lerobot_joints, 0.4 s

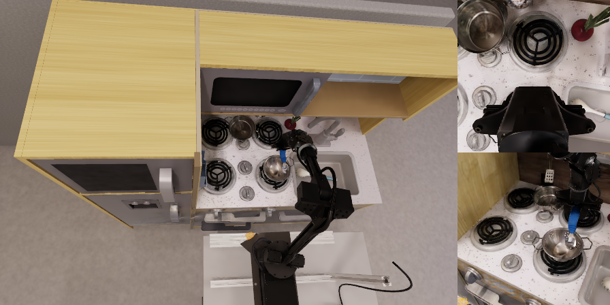R joints -12 16 21 14 37 -31, 352 -61 177, 28 5 -96, 14 -99 -1, 22. Camera -1 250 1005, 37 -14 -92, -5 -99 13
{"j1.pos": -12.3, "j2.pos": 16.0, "j3.pos": 20.9, "j4.pos": 13.6, "j5.pos": 36.8, "j6.pos": -31.1, "grip.pos": 40}

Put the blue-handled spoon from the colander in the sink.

{"j1.pos": -14.4, "j2.pos": 16.4, "j3.pos": 19.4, "j4.pos": 14.2, "j5.pos": 39.7, "j6.pos": -32.0, "grip.pos": 35}
